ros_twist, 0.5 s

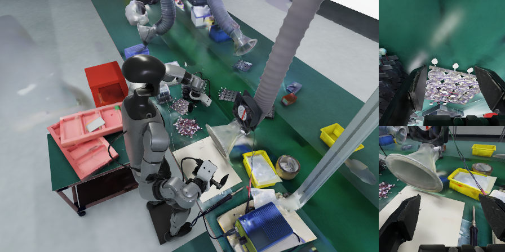R 171 -279 162, 89 39 -25, 39 -92 -3, 80. L 304 200 13, -9 13 -99, -76 -65 -2, 65. Camera -109 -632 892, 28 60 -74, 90 -43 0

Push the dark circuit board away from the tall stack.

right_twist: {linear: {x: 0.000, y: 0.000, z: 0.000}, angular: {x: 0.00, y: 0.00, z: 0.00}}
right_gripper: {position: 0.080}
left_twist: {linear: {x: -0.013, y: -0.006, z: 0.000}, angular: {x: -0.01, y: -0.02, z: 0.00}}
left_gripper: {position: 0.066}
